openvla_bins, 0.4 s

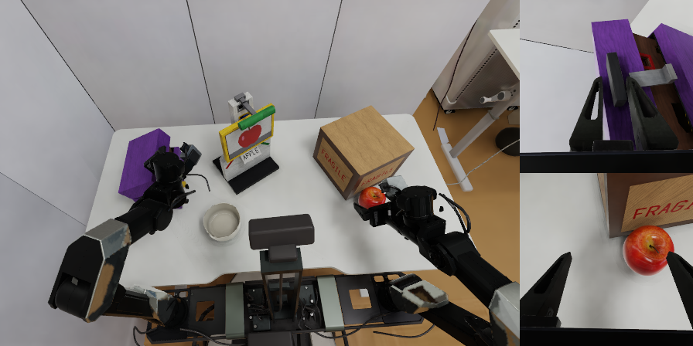R 312 78 758, -21 -29 93, 96 -24 14, 96. L -281 -47 784, -41 -56 72, 47 55 69, 25. Camera 829, -2 -52 -86

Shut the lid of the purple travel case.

158 146 156 110 141 134 255 145 144 157 110 80 161 67
